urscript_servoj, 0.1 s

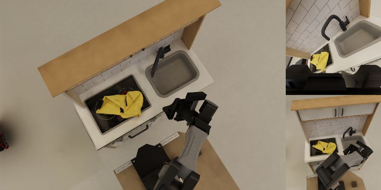R joints -62 82 44 -25 -53 -15, 233 -166 96, 83 14 -55, -25 -78 -57, 54. Camera 131 33 1182, 20 -12 -97, -51 -86 0
servoj([-1.0814, 1.4386, 0.7598, -0.4439, -0.9189, -0.2691])
rq_move(69)

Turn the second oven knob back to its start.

servoj([-1.0840, 1.4491, 0.5918, -0.4574, -0.9506, -0.6699])
rq_move(55)
